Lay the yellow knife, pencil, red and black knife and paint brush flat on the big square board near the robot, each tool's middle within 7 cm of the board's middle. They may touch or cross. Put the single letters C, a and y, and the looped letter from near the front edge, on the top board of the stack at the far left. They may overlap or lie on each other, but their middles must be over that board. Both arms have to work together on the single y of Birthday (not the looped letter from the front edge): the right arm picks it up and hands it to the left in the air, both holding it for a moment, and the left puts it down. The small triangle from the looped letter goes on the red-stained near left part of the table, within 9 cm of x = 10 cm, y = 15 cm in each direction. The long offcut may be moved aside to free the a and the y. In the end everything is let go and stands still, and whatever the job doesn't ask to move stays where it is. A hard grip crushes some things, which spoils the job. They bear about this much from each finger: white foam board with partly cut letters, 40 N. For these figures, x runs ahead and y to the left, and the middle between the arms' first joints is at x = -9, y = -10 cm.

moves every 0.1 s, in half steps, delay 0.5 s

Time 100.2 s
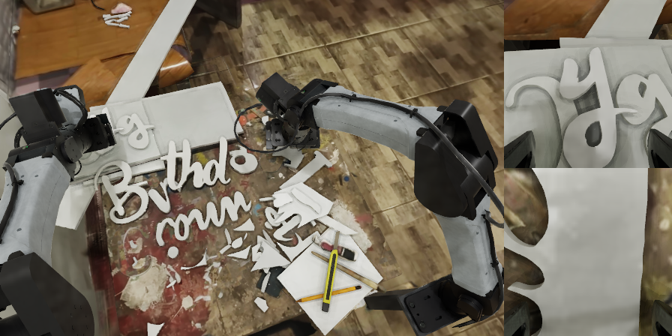C565 R522672348501597526600499502080 L406647343481572567596501527074

R475394522516498519500 L530464496504496501500
R461352534523498523500 L558430494509492501500
R476318520521498522500 L602432487507486500500
R498304499516498516500 L637426489507482497500
R556342449498484503500 L652440485505476493500
R596384416486468495500 L649460480500470493500
R621418394479454492500 L642488483496464492500
R623436388479448492500 L638504492495462494500
R614442390480442498500 L639490498499460494500
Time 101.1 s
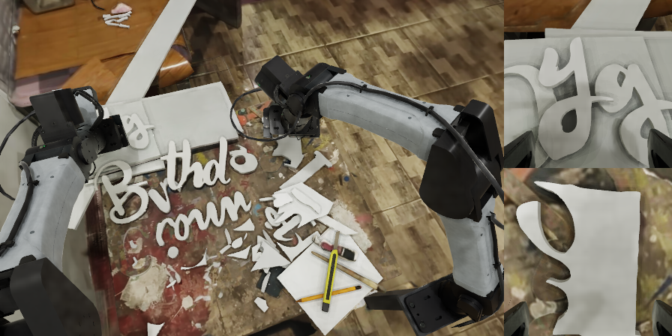C565 R521655349497596529600502502080 L420645342480573565596501529074

R611442388480440498500 L639482505505460493500
R604444395481442499500 L638480502505458493500
R594450402484446501500 L641478502506456492500
R567474425483454500500 L621504509510462493500
R546494442481462499500 L601530513515468493500
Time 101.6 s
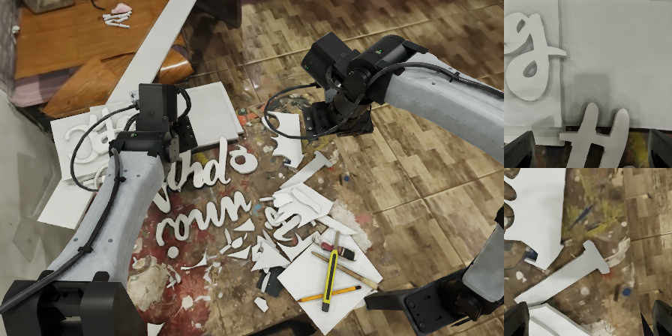C565 R542640334500598518599497517080 L452647338476580555593502538074

R521504463486472502500 L552556503507476497500
R510502473490482503500 L513564495502480501500
R502496480495488504500 L491538496503484502500
R501494478497492505500 L487518498503488502500
R499494480497492505500 L490508497502492504500
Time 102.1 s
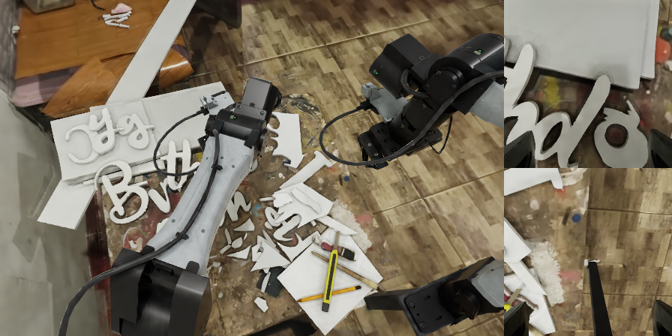C565 R563631318502600505590496542080 L484649336470584546586502551074

R499496480497494505500 L490502500502494504500
R499496480497494505500 L493502500502496504500
R501494478497494505500 L493504500
R501496478497494505500 L493504500
R502496480497494505500 L493502500
